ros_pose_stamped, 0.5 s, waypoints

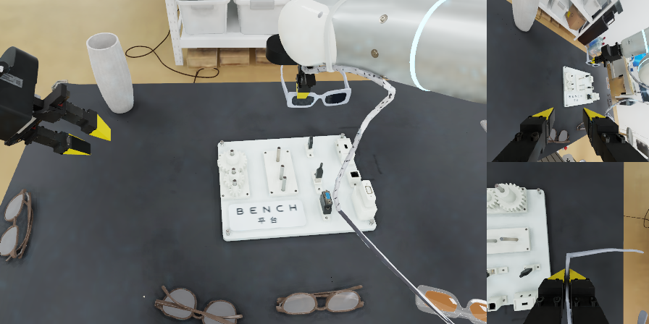R 810 -105 105, 5 2 -100, 100 0 5, 4. L 517 248 263, 25 -61 -75, 0 -78 63, 44. Camera 110 35 685, 65 -1 -76, -1 -100 0
right_pose: {position: {x: 0.8099, y: -0.1046, z: 0.1053}, orientation: {x: 0.706, y: 0.708, z: 0.025, w: 0.013}}
right_gripper: {position: 0.0038}
left_pose: {position: {x: 0.5169, y: 0.2483, z: 0.2630}, orientation: {x: 0.935, y: 0.042, z: 0.120, w: 0.330}}
left_gripper: {position: 0.0436}

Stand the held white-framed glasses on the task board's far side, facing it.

right_pose: {position: {x: 0.8094, y: -0.1072, z: 0.0472}, orientation: {x: 0.703, y: 0.711, z: 0.015, w: 0.012}}
right_gripper: {position: 0.0000}
left_pose: {position: {x: 0.5170, y: 0.2490, z: 0.2628}, orientation: {x: 0.935, y: 0.043, z: 0.120, w: 0.330}}
left_gripper: {position: 0.0444}
